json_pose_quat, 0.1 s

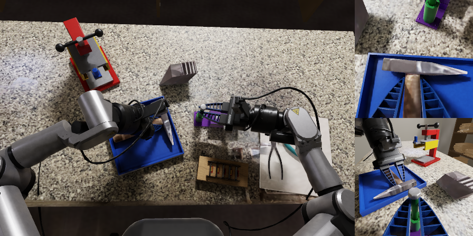R 463 -143 88, 24 95 -21, 97 -25 1, 13. L 440 11 27, 23 -52 -82, -92 -40 0, 28. Camera 156 -12 848, 34 -6 -94, -1 -100 6
{"right": {"position": [0.463, -0.143, 0.088], "rotation": [0.382, -0.613, -0.481, -0.497], "gripper": 0.013}, "left": {"position": [0.440, 0.011, 0.027], "rotation": [0.162, 0.798, -0.523, 0.252], "gripper": 0.028}}

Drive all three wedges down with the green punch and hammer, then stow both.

{"right": {"position": [0.464, -0.143, 0.077], "rotation": [0.382, -0.615, -0.480, -0.495], "gripper": 0.000}, "left": {"position": [0.440, 0.012, 0.021], "rotation": [0.162, 0.799, -0.523, 0.251], "gripper": 0.000}}
